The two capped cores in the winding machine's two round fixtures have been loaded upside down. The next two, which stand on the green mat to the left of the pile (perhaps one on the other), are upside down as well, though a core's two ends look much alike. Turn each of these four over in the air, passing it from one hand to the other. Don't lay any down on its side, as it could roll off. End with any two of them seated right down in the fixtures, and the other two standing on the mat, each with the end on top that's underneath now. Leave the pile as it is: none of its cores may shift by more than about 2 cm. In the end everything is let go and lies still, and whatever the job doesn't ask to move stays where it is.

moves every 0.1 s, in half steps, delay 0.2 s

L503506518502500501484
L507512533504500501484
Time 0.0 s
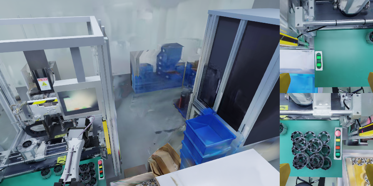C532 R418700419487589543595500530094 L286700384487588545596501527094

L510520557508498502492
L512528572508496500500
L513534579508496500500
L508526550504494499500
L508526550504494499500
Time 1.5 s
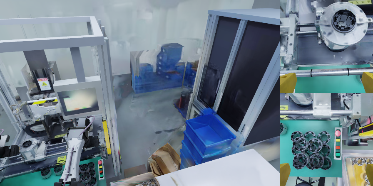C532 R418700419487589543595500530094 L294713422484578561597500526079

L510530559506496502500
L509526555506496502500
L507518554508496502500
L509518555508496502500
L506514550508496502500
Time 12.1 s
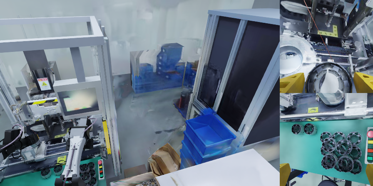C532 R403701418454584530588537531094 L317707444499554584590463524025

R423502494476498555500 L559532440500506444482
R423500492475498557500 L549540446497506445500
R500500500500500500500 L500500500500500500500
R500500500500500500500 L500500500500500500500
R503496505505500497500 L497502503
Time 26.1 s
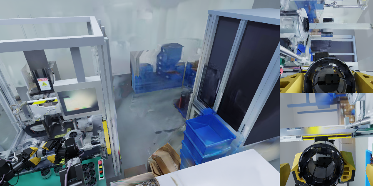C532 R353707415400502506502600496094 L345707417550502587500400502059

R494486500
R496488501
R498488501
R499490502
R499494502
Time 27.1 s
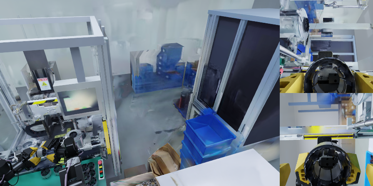C532 R352705415400501505501600499094 L345707417550502587500400502059

R500500500498500501460
R501500498498500499460
R501500498498500499460
R501500498499500502460
R501500498499500502460
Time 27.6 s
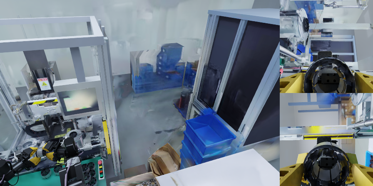C532 R352705415400501505501600499059 L345707418550502587500400502059

L500500500500500500520
L501502498499500498520
L501504498499500498517
L501518498492500498500
L501518498494500500500
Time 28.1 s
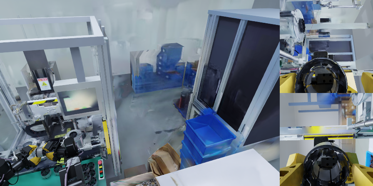C532 R352705415400501505501600498059 L345704418550499587500400499078

L501518498494500500500
R510502501 L492518493
R518500503 L482516489
R529504500502500492490 L459512476496500501516
R537506496504500485490 L433508466498498499517
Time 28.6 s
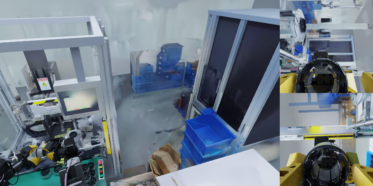C532 R352705415400501505501600498059 L345705418549500587499400500078

R536498498512502487490 L441506466498498499508
R529476492529500487490 L444504465
R522470481534496483490 L442514462496504501500
R518466480539494480490 L434516462494502500500
R516460482549494475490 L449514462496504501500
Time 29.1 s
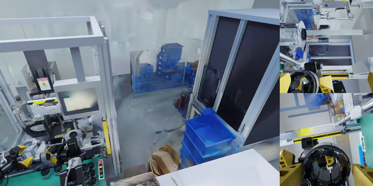C532 R357715412402518503517597485059 L329702413544499590499400499093

R517466478553494469490 L461514468496506499500
R515470477556492466490 L482518476496508499500
R512474474554490464490 L499524483494508498500
R512478474550490463490 L508524488494508498500
R514482475547490460490 L505522491494504498500
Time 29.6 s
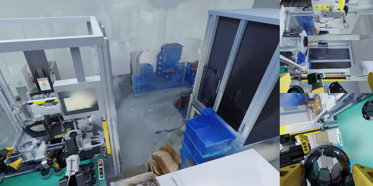C532 R361719405410544504544590495059 L320701409543499590499400499093

R509488476545492459490 L502522492494502498500
R505494474543492460490 L500522492494502498500
R502506471539494459490 L500516494
R501514469535496458490 L501508498
R499520468531500457490 L501504498
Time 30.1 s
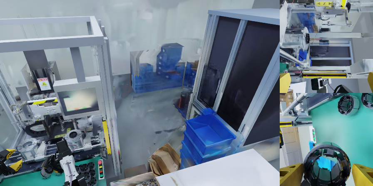C532 R362726396428569507569571514059 L321703408545500589498400501093

R500524471530502455490
R502528471528506454490
R503532476526508453490
R503542484526510453490
R501546490525512455490
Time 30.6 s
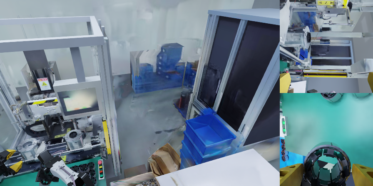C532 R360736383453587513586542529059 L321704408545501589498400501093

R503550503527512458490
R505558512526512460490
R507544521522512469490
R508542521519510476490
R507540521518508482490
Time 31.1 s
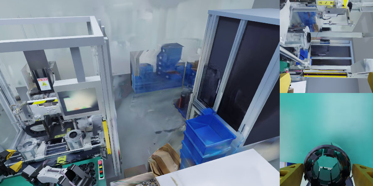C532 R360751379481596523594511531059 L321704408545501589498400502093

R508540517515504484490
R516542511511504482490
R514536510508504488490
R512528510509504492490
R512522510506502493490
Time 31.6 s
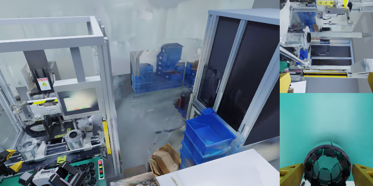C532 R359759380489595528595502530059 L321704408545501589498400502093

R514520508506502493490
R512518508506502493490
R512518508506502493490
R512520508506502493490
R512514508506502493490
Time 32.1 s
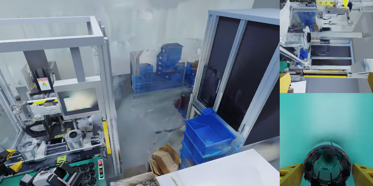C532 R359763380489595529596502529059 L321704408545501589498400502093

R512512508506502493490
R510508507506502493490
R510506507506502493490
R512506508506500493490
R512504508506502495490
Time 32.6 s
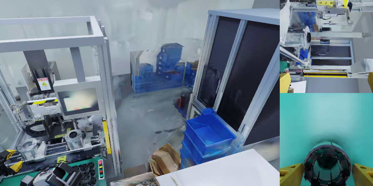C532 R359765380490595529596502529059 L321704408545501589498400502093

R512502508506500495490
R508500507504500495490
R507500506
R505500504
R504500501
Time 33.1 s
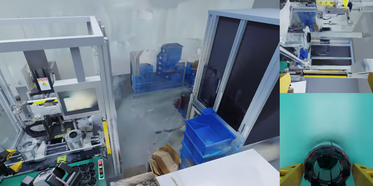C532 R360766381491595531596500529059 L321704408545501589498400502093

hold
R502504501
R500506500
R500510500
R500512500
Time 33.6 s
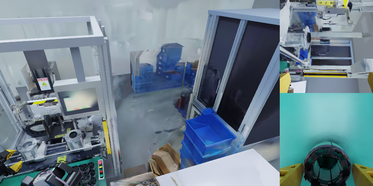C532 R361766381492595531596499529059 L321704408545501589498400502093

R500512500
R500512500
R502512501
R502512501
R502512501
R502512501
R502512501
R502512501
R501506498500500500519
R501498498498500499519
R500490500499500502516
R498484499500500506500
R493464502502500513500
R490442505505500520500
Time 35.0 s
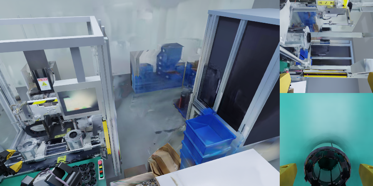C532 R361766382491594532596499529077 L321704408545501589498400502093

R493420523509500519500
R497408541515500515500
R497394568521500508500
R495378588526500505500
R500374600528498504500
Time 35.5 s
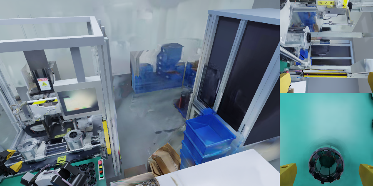C532 R361755386486592537596503529077 L321704408545501589498400502093

R505376604530496505500
R515384606532496505500
R521388608534494506500
R522390611535494508500
R520388612536492511500
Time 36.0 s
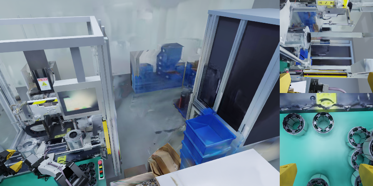C532 R363736407487584553596498526077 L321704408545501589498400502093

R519402601531492509500
R516418590523492507500
R508432579519490507500
R499452581512490508500
R494474584505490504500
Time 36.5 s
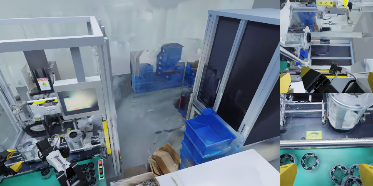C532 R368722429484571569597498525077 L321704408545501589498400502093

R491486587501490502500
R489486588501490504500
R489482588502490507500
R489480588502490509500
R488480561502490509500
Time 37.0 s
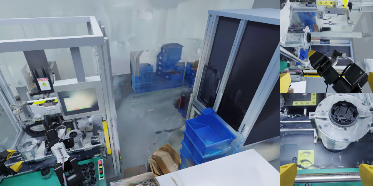C532 R369722447485570570597496525077 L321704408545501589498400502093

R486482554502490509500
R487478552502490509500
R488478557504492509500
R492482550502494507500
R490482541502492507500
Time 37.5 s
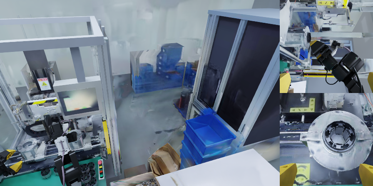C532 R369722458483570569596497526077 L321704408545501589498400502093

R490480535502492507500
R492480529502494507500
R492482527502494507500
R493482525502494507500
R495484526500494506500
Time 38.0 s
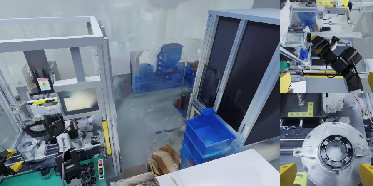C532 R369722464483570570596496527077 L321704408545501589498400502093

R495482526500496508500
R494484521500496508500
R494486513500496506500
R493486508500494506500
R494484507500494506500
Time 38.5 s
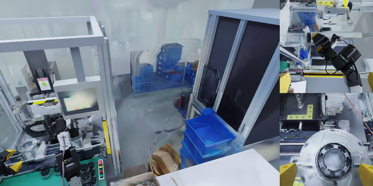C532 R369722468483570570596497527077 L321704408545501589498400502093

R494484507500494506500
R494484507500496506500
R496488505500496506500
R497494503
hold
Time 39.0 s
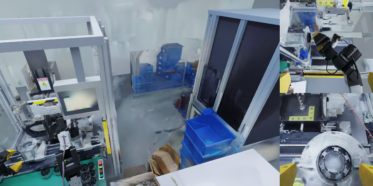C532 R368720468480569570596499529077 L321704408545501589498400502093

hold
hold
hold
hold
R503506503
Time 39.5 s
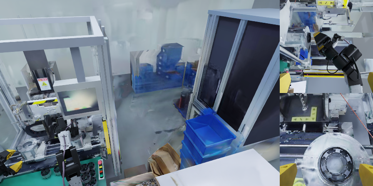C532 R368720469478569569595500530077 L321704408545501589498400502093

R506512508
R511524514
R514532517
R513538512
R510540503
R507546498495500496500
R504546499495500496500
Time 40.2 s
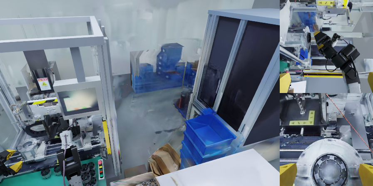C532 R370721472478567571596500529077 L321704408545501589498400502093

R504546499495500496500
R507546498495500496500
R505544497495500496500
R506542495494500498500
R504538495494500498500
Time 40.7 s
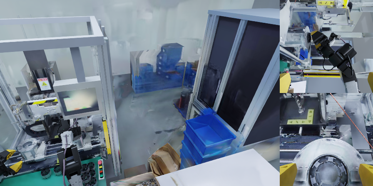C532 R370724473478567571596500529077 L321704408545501589498400502093

R504534493494500498500
R504530493
R504530493
R504530493
R504524493
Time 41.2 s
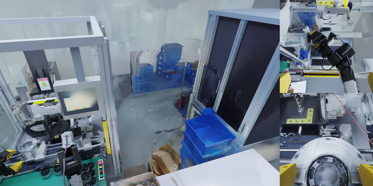C532 R370726474478567571596500529077 L321704408545501589498400502093

R501512496
R501504498
hold
hold
R501500498500500500460
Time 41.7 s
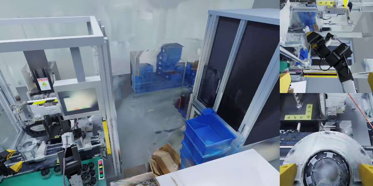C532 R371729473479569569596500529077 L321704408545501589498400502093

R501502498500500500460
R501502498499500498460
R502502499499500498460
R502500499501500498460
R502492501502500501490
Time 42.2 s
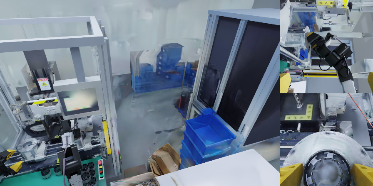C532 R370729473478569569595500530060 L321704408545501589498400502093

R500484500504500501490
R500470500508500502490
R501456502509500505490
R501442502513500506490
R499428502517500507490
R499416502518502509490
R501404502522502511490
R502394501524500511490
R502386501526500512490
R502388501526500512490
R502394501524500511490
R501402502522502511490
R499408502520500510490
R501408502520500510490
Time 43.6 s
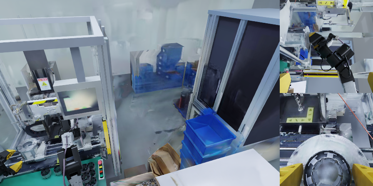C532 R370726473478567571595500530060 L321704408545501589498400502093

R501408502520500510490
R499412502520500510490
R499428504517502507490
R498450506511502505490
R498480506
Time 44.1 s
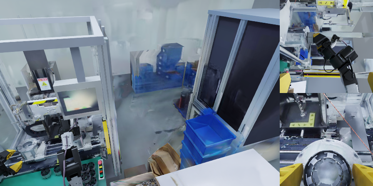C532 R371717472475561575595502530060 L321704408545501589498400502093

R499504504
R499512502
R499512502
R499512502
R499512502
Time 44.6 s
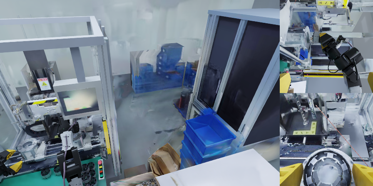C532 R371713473475559577595502530060 L321704408545501589498400502093

R498512501
R498510501
R498510501
R498510501
R498510501
R498510501
R498510501
R498508501
R498506499
R500504500
hold
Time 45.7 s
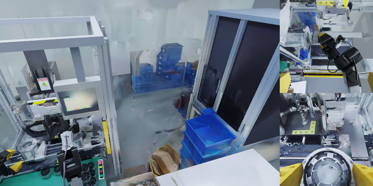C532 R371715473475559577596502529060 L321704408545501589498400502094

hold
R487498488499500502490 L506500502
R476494476498500506490 L510500503
R463490456496500513490 L521500506
R446484436493498519490 L529500508
R449484431493496519490 L529500508
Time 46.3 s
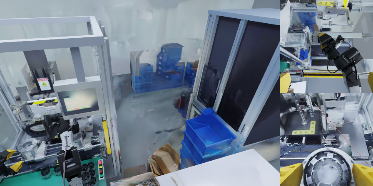C532 R369714473475559577596504528060 L321704408545501589498400502094

R463478419490498528490 L530500511
R474472409487498538490 L536500513
R477468402484498547490 L541500516
R469466397483494551490 L539500516
R467470397482492555490 L536500519
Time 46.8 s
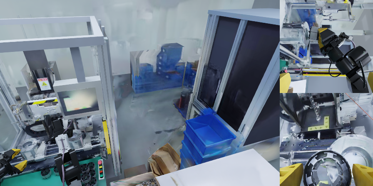C532 R361713460465560572594522527060 L329704409547501588498400502094

R468476395480492555490 L536500521
R471484400478492554490 L526498518
R475488407476492553490 L518492516
R480492419476490553490 L509486513
R484496425476490553490 L507486510
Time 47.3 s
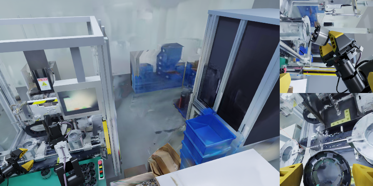C532 R356707445446551567581553525060 L336706411546502589499400503094

R488500428474490553490 L506486508
R492502429474488553490 L506484508
R493500431474488553490 L507484506
R493502429472488552490 L507484506
R493504429473488550490 L507484506
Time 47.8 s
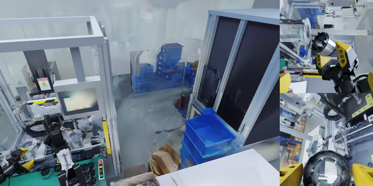C532 R353705435429536561557579520060 L336706412545503589499400504094

R495504432473488550490 L505484506
R498506435473488549490 L501488502
R499508439473488544490 L500494500
R499512446476490533490
R498512449480490527490
